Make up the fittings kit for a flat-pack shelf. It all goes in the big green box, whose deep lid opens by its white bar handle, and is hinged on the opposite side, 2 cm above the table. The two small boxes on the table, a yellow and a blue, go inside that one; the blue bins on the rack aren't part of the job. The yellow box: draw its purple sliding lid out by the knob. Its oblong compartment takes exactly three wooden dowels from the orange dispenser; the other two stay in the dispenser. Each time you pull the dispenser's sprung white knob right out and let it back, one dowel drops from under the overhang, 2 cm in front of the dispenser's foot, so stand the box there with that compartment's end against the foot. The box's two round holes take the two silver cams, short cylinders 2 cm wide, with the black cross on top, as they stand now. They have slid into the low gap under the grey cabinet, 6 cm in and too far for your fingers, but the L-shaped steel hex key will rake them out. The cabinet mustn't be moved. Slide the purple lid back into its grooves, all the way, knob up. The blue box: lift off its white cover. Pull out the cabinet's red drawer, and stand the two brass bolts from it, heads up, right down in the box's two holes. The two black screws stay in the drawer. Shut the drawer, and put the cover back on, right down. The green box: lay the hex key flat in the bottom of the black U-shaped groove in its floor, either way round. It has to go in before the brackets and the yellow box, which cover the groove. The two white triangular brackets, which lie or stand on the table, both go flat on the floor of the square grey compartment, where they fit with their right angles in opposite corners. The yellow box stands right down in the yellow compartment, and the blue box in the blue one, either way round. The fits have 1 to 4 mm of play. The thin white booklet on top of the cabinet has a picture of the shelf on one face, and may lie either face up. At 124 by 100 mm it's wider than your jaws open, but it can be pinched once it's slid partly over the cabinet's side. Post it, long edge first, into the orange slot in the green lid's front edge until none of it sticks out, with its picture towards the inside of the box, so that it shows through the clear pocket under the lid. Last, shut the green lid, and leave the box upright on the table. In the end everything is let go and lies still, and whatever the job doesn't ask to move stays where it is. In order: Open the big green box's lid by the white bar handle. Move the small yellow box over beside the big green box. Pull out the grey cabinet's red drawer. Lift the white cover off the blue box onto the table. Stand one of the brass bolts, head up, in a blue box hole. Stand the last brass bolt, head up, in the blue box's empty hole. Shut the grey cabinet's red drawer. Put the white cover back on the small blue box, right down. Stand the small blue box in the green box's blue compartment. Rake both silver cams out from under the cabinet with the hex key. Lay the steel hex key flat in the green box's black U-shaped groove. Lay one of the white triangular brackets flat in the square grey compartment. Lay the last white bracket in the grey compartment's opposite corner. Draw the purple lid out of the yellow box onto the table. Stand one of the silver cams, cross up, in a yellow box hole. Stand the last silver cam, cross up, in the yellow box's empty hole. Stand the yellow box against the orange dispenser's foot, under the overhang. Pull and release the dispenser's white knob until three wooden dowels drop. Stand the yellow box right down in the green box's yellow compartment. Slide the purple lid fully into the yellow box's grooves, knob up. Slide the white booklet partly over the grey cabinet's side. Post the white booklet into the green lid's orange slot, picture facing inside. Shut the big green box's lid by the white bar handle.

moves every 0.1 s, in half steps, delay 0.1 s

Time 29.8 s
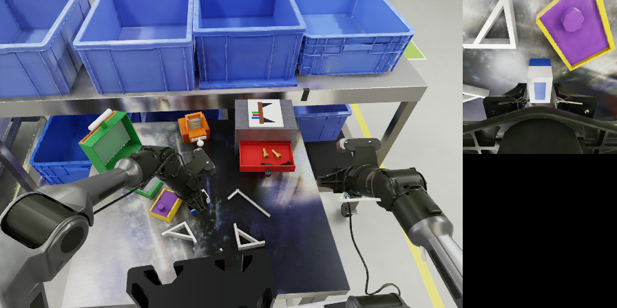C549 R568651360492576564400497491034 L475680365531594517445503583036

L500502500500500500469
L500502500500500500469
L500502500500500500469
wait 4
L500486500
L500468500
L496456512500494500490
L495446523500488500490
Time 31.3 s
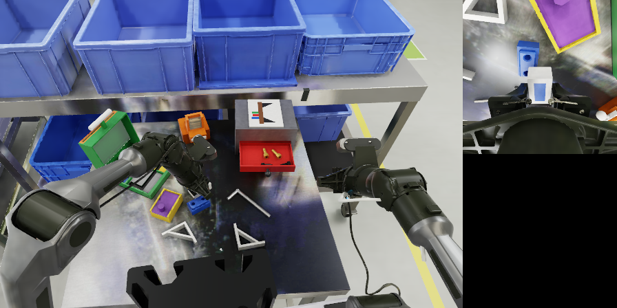C549 R568651360492576564400497491034 L475676373528593522433503574032

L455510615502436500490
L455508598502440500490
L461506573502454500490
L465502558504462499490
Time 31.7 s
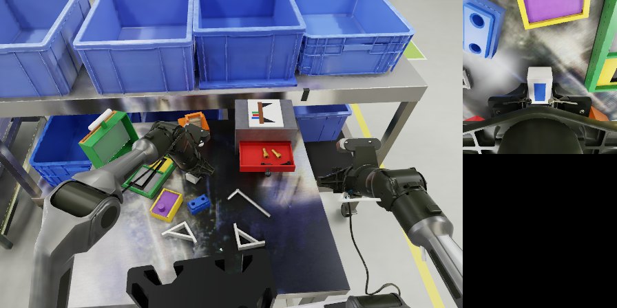C549 R568651360492576564400497491034 L470683389519594528412504548032

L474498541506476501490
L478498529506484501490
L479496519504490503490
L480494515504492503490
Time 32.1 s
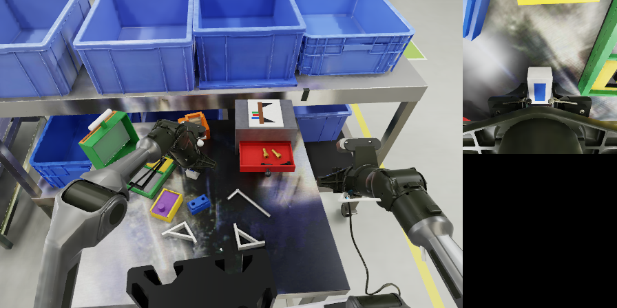C549 R568651360492576564400497491034 L470685393518594530407506537032

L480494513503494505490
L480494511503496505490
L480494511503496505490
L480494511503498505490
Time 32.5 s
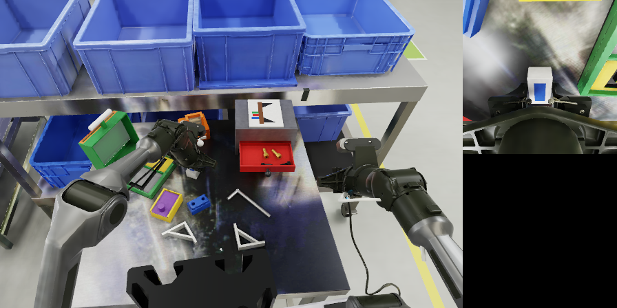C549 R568651360492576564400497491034 L469685393517594531407506535032

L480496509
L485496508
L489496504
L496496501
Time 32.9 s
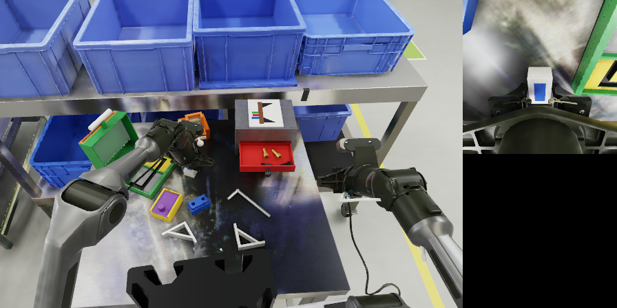C549 R568651360492576564400497491034 L467685394516594532406504534032

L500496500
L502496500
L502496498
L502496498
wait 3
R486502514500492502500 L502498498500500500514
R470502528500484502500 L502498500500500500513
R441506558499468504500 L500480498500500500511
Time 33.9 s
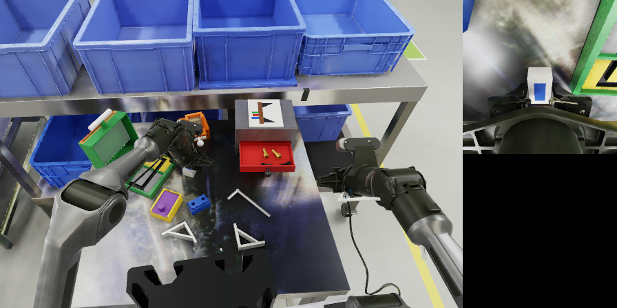C549 R567651360492577564401497490034 L467685394515594532406503534038

R417508583503458509500 L502460498
R397516610507452509500 L490438499502498498500
R386522625511450508500 L478420499505496497500
R399532621513456506500 L442408493509488495500
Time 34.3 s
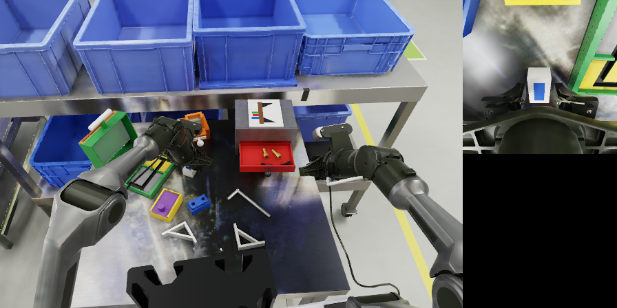C549 R554655374475578558406494467034 L466682393514594530406503534044

R413538612514462504500 L413402489513484496500
R436540592512474502500 L375400467515476496500
R450536576512480500500 L355398456517472494500
R466522552510488499500 L346402435519470495500
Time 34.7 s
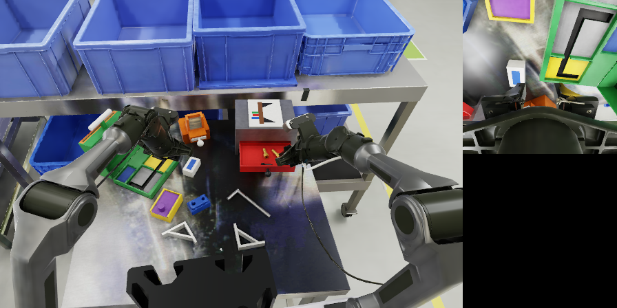C549 R541666393463576553415495448034 L450668389512593536403503524044

R475506535510492501500 L344410420521468495500
R485488518508496503500 L353428397523468495500
R489474506507498505500 L361444384523466497500
R492468501507500505500 L379466373521466497500
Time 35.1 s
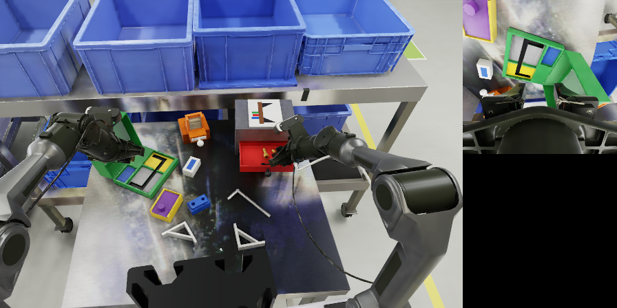C549 R538673399462576552417498444034 L426655375506589546400503507044

R492466497507502505500 L390484366520466499500
R492468497505502507500 L414498372520470499500
R495468495505502507500 L433506381518472501500
R497470495503500505500 L454510404518478501500
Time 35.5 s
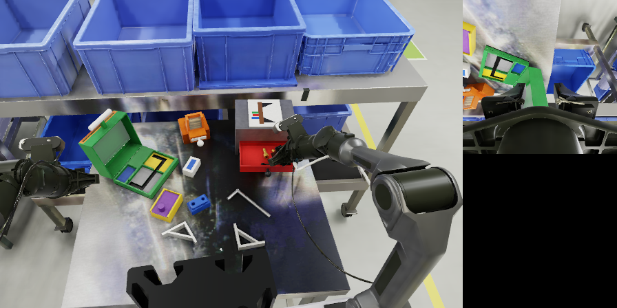C549 R538672399462575554418499443034 L406649347494582556401503485044

R497478495 L467512422516480500500
R497490495 L479512450512486502500
R497496495 L486512472508490501500
L490512497
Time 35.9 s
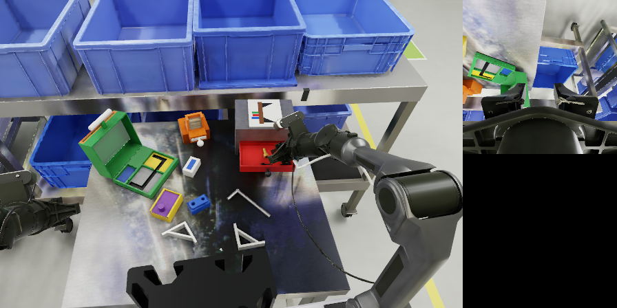C549 R537669399461574555417498444034 L401649331486577563403503475044

L492512511
L493510519
L493510519
L493510519
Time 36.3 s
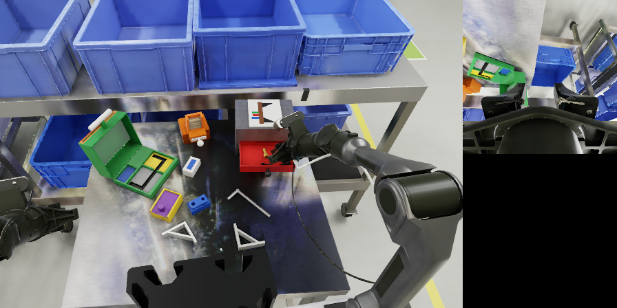C549 R537669399461574554417498444034 L401649329485576564404503474044

L495510519
L495510518
L496508514
L499502508
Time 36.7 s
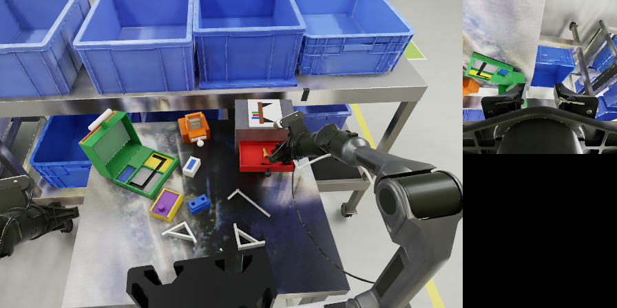C549 R537669399461574554418498443034 L401651330485576563404503473044

L499498504
L500496502
L500496502
hold
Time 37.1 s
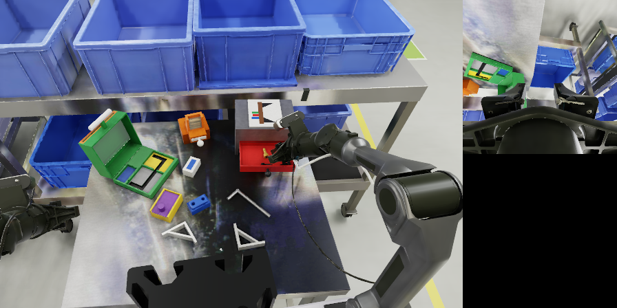C549 R537669399461574554418498443034 L400651331485576563404503473044

hold
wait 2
R498518502
R493536503500498502500
R493546507
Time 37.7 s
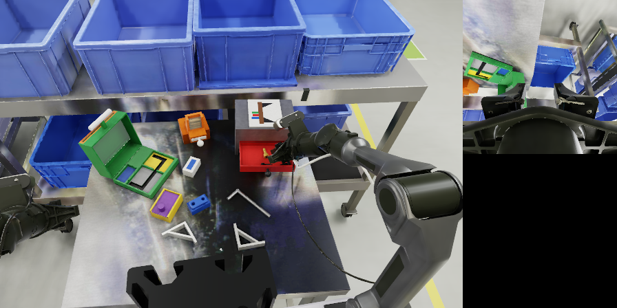C549 R537669399460574555418498443034 L400651331485576563404503473044

R497554508
R502542502498502498489
R502528498496502497489
R503518494496502499493
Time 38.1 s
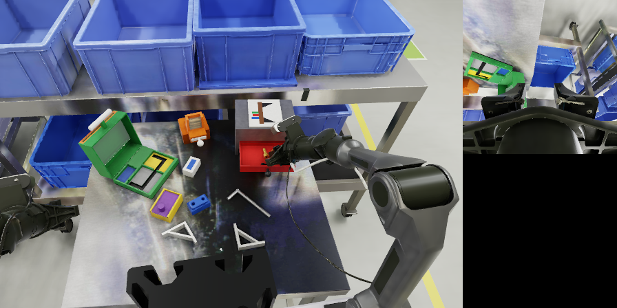C549 R536674401459573555418498443026 L400651331485576563404503473044

R501516494
R503516494
R503516494
R503514494
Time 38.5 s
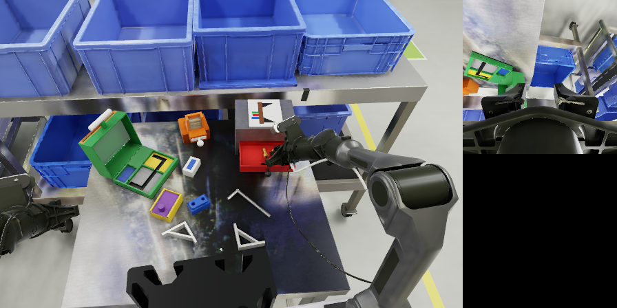C549 R536674401460573555418498443022 L400651331485576563404503473044

R501510494498500500478
R501506496500500500478
R500502498500500498488
R500502498500500498488
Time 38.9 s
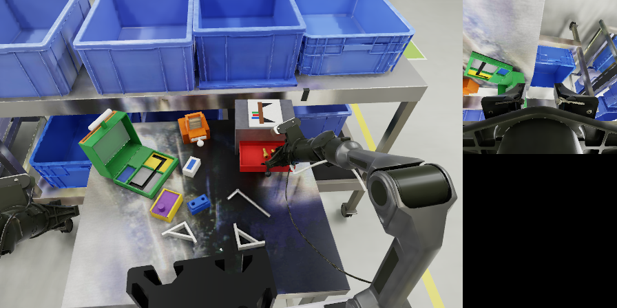C549 R536676400460573555418497443013 L400651331485576563404503473044

R500502498498500500488
hold
hold
hold
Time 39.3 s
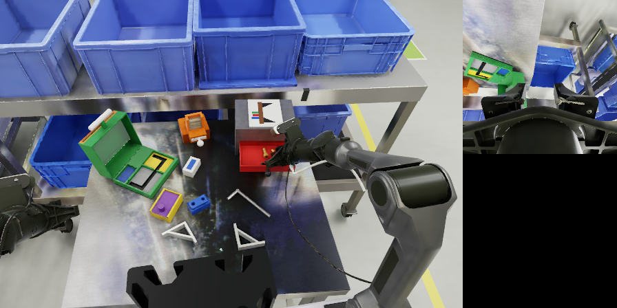C549 R536676400460573555417497444013 L400651331485576563404503473044

hold
R500482500500498500490
R502464502502500500490
R488450502497506510490
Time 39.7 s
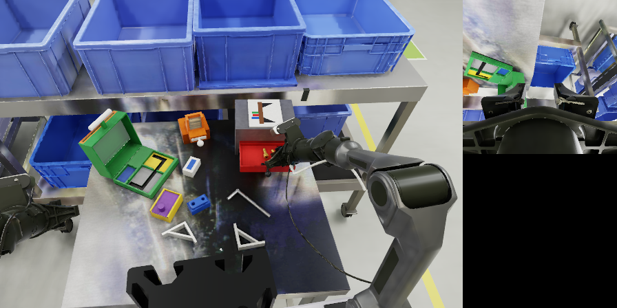C549 R536676400460574554418497443013 L400651331485576563404503473044

R475438504493512517490
R453438503485520532490
R434446498475526543490
R415454489464532551490
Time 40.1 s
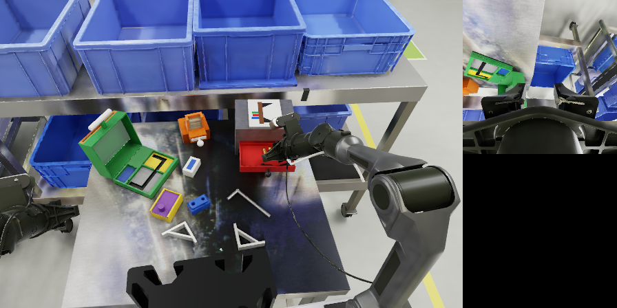C549 R531671398457575550415484450013 L400651331485576563404503473044

R403456486455536556490
R400464477447540557490
R401466471441540554490
R402468465436542551490
